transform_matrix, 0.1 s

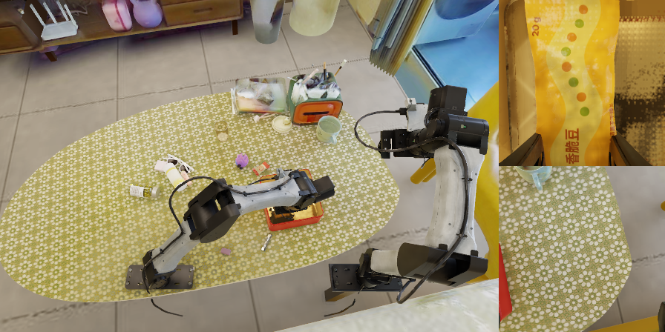R 276 -355 306, 45 -1 -89, 0 -100 1, 98. L 228 -70 44, 32 14 -94, 20 -98 -8, 42. Camera -154 30 977, 49 1 -87, 0 -100 -1
right matrix: 0.895 -0.001 0.447 0.276 0.004 -1.000 -0.010 -0.355 0.447 0.011 -0.895 0.306; gripper: 0.098
left matrix: 0.926 0.197 0.323 0.228 0.158 -0.977 0.143 -0.070 0.343 -0.082 -0.936 0.044; gripper: 0.042

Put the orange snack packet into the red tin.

left matrix: 0.917 0.199 0.346 0.228 0.139 -0.972 0.191 -0.064 0.374 -0.127 -0.919 0.026; gripper: 0.041
